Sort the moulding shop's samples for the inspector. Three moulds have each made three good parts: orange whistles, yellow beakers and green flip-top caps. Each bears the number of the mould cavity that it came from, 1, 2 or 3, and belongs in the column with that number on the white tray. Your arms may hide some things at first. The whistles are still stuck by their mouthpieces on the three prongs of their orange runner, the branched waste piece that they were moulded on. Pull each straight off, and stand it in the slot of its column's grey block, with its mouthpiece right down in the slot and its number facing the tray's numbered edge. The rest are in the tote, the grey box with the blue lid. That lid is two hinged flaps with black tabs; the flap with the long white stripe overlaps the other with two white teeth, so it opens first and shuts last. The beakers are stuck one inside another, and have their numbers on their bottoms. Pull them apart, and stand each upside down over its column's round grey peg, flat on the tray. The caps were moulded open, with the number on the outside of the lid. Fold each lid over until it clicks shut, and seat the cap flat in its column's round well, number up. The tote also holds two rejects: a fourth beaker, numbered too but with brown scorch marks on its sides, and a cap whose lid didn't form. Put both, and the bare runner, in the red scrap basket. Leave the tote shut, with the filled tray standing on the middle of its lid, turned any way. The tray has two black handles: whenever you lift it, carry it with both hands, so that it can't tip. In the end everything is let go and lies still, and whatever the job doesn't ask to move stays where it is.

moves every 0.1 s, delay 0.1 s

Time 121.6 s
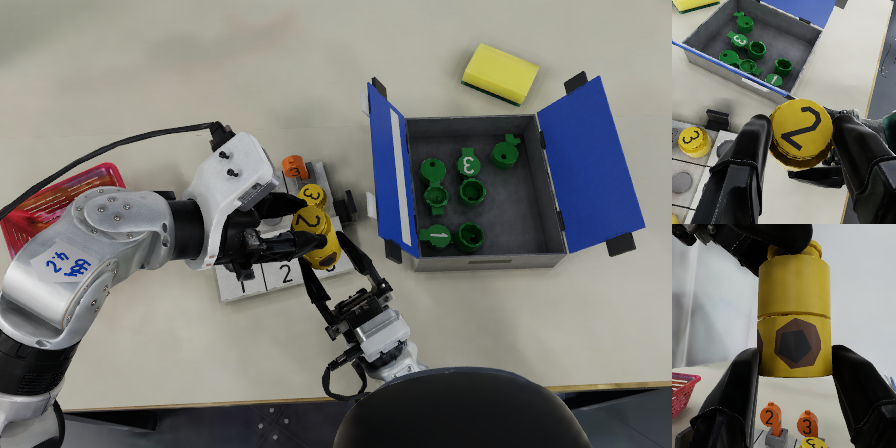C566 R496626302449453572583492554040e560648246 L496612306581551529542483411031e441602255

R502509503498502498490 L495475506503499499490
R501503500 L495481503
L494482503
L494482504
L494484505
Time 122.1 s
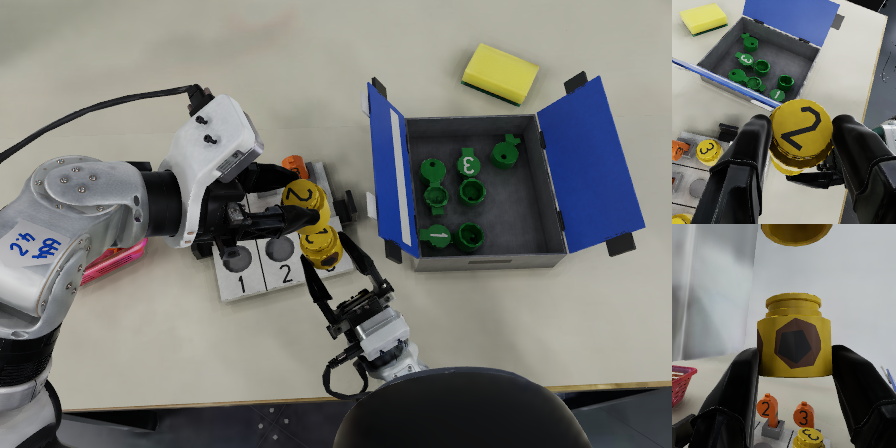C566 R497628303449456574584491553040e560648245 L494601307582549531542486410031e443597257

L491502514499497501490
L489520523499496503490
L489527526500496503490
L490529525502496504490
L490532524502496504490
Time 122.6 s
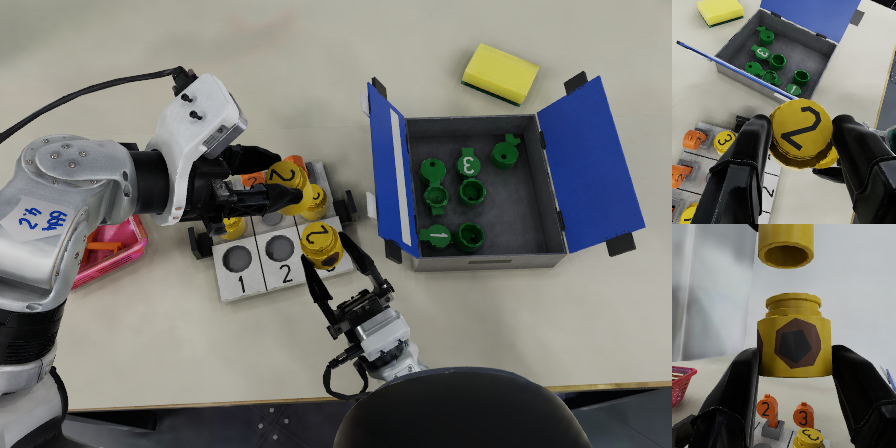C566 R497628303449455574584492553040e560648245 L490605313579552534547485413031e444597258

L491534523503496505490
L494522517503497504490
L494524514502497504490
L494529515502496504490
L494537516502495505490
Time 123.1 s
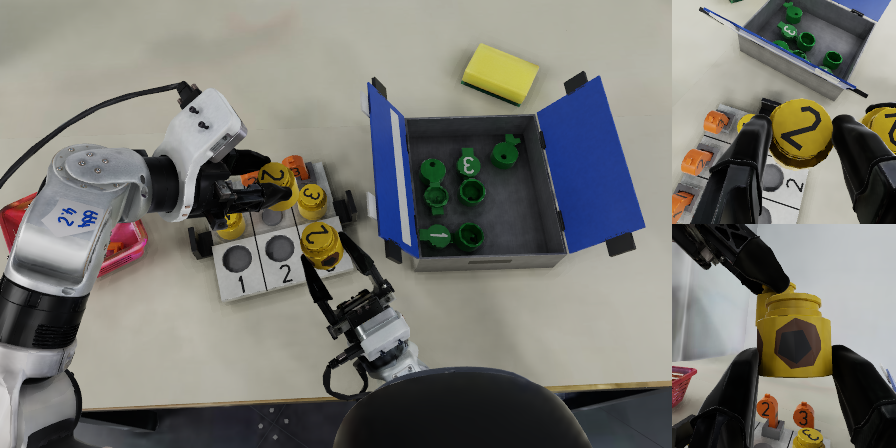C566 R497628303449455574584492553040e560648245 L486618320574556538552488416031e444602259

L496524512503497504490
L496524512503497503490
L495529514503497504490
L495536516502497504490
L496524512503498504490
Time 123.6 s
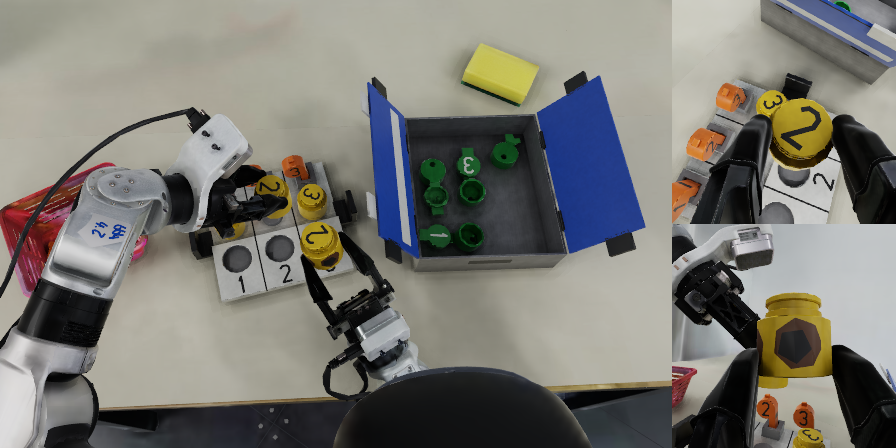C566 R497628303449455574584492553040e560648245 L483633325569559543558491419031e445609259

L495524512503498503490
L496525512502498503490
L496526513502498503490
L496521512502498503490
L497514508502499502490
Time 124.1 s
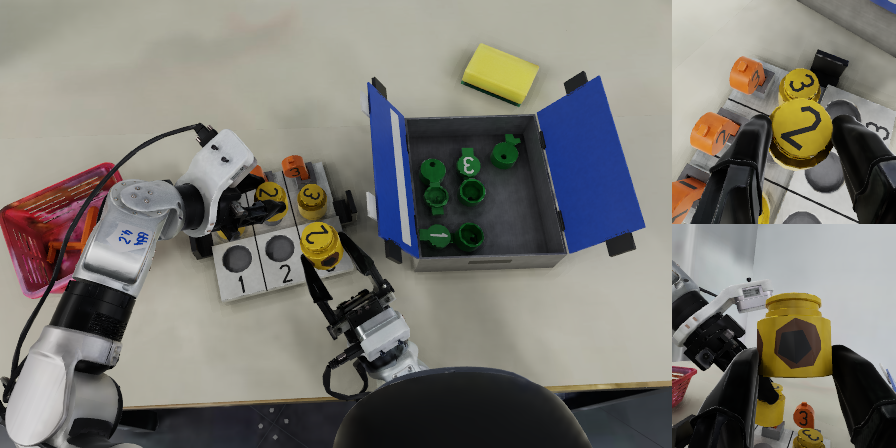C566 R497628303449455574584492553040e560648245 L481645330565561546562494421031e447614261

L499512505
L500511503
L501510502
L501508502
L502507502
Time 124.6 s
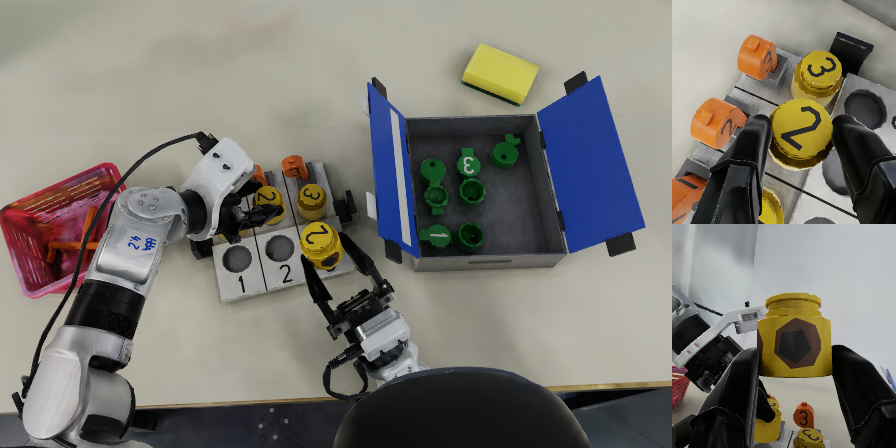C566 R497628303449455574584492553040e560648245 L479651331563561547563495423031e449617262

L502508502
L502508501
L502506501
L503503501
L503501500
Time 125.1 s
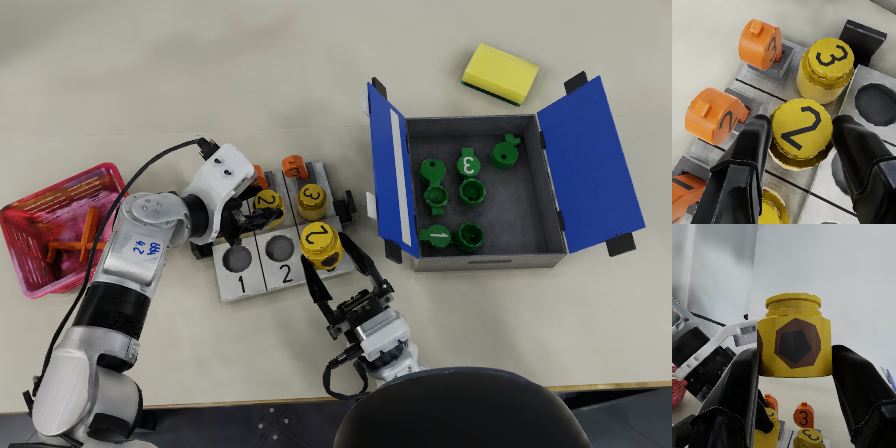C566 R497628303449455574584492553040e560648245 L479654332563561548563495423031e450618262

L503500500
L503499500
L503498500
L503498500
L503498500
L503498501
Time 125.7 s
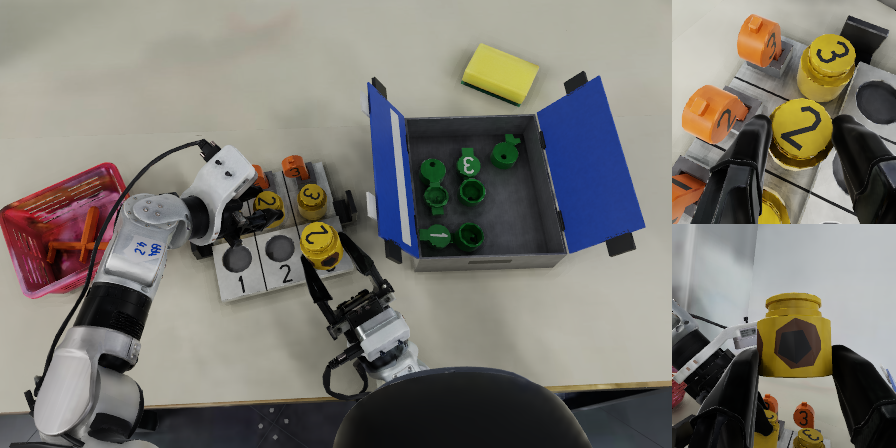C566 R497628303449455574584492553040e560648245 L479655332563561548563495423031e450618262

L502498501
L501498501
hold
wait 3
L499502500500497500490
L498505500501495499490
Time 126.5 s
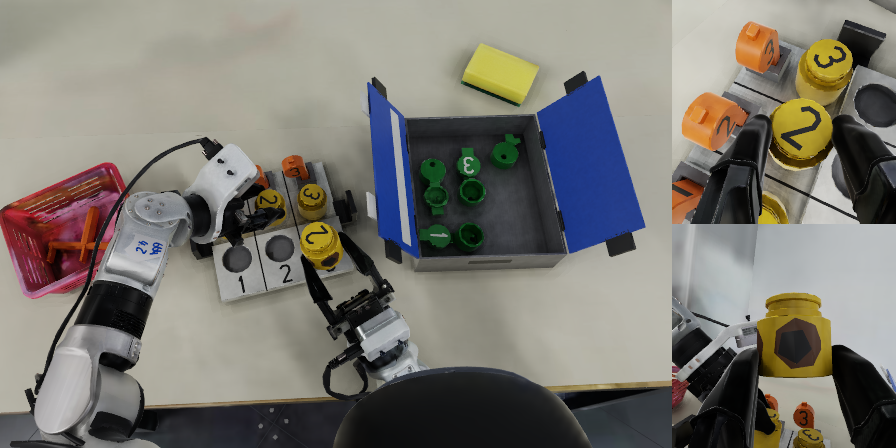C566 R497628303449455574584492553040e560648245 L480654332563561548562496422031e450618262

L499504499501496499490
hold
L499501501
L499505500
L498507499
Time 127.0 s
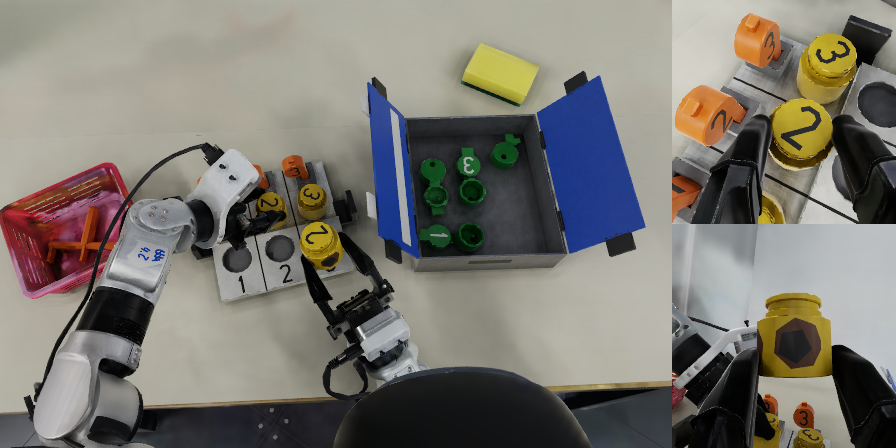C566 R497628303449455574584492553040e560648245 L480656332562561550565497424031e450619261

L498509498
L498507499
L498506498
L498504498
L499503498
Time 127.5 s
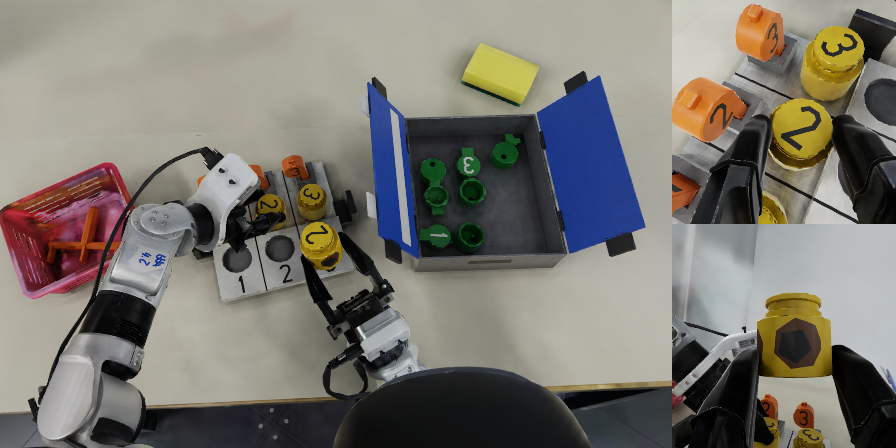C566 R497628303449455574584492553040e560648245 L479657332562560551565498424031e450620261

L499503498
L499503498
L499503498
L499503498
L499503498
L499502499
L499502499
L499502499
L499502499
L499502499
L499502499
L500502499
L500502499499500500514
L500502499499500500514
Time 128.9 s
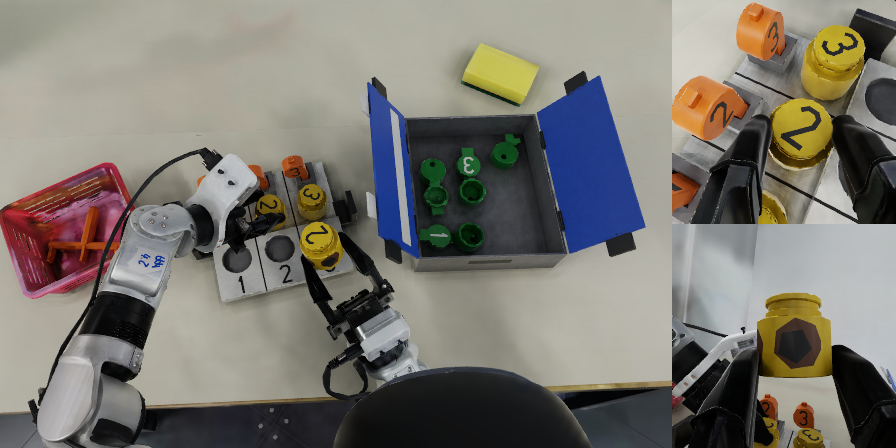C566 R497628303449455574584492553040e560648245 L479657332562560551565497424031e450621261

L500501499499500500512
L500498502
L500498502
L500498502
L500498502
L501498501
L501498501
L499487498
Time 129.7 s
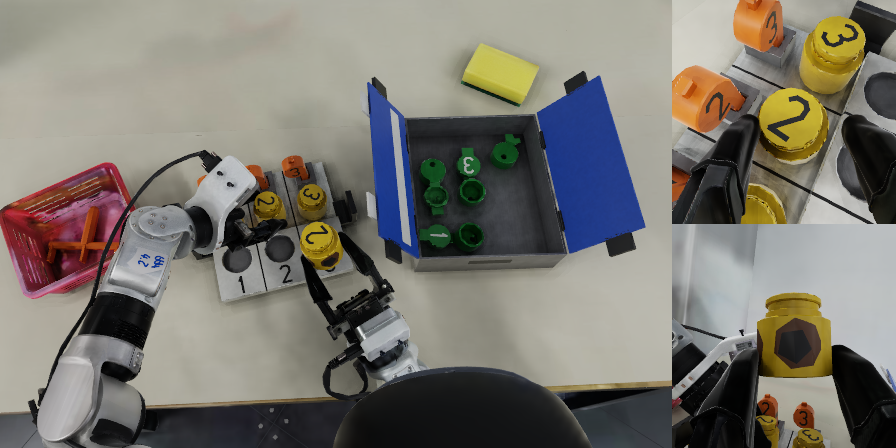C566 R497628303449455574584492553040e560648245 L479658331562561550565496424044e449620260

L496476495
L500462485501503497500
L506453478502506495500
L510448468501509492500
L512447463500511491500
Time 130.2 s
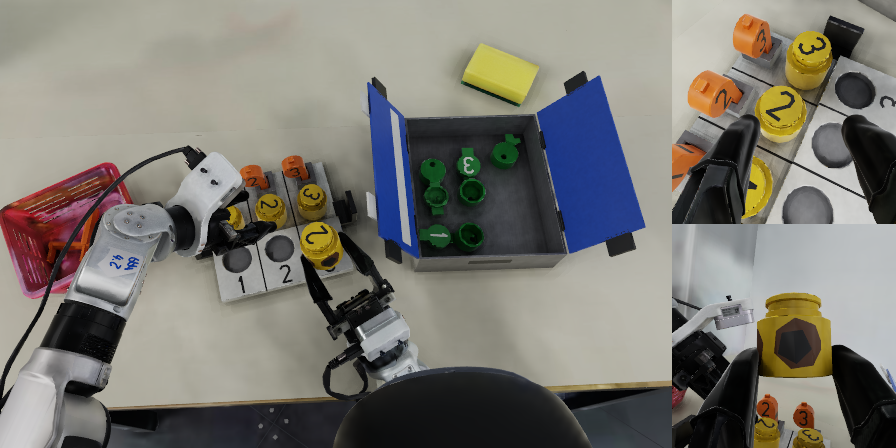C566 R497628303449455574584492553040e560648245 L477648325563561548563495423044e444614256

L512444460501511490500
L513443460501512490500
L518443461501512490500
L523443463501512490500
L522461474501508493500
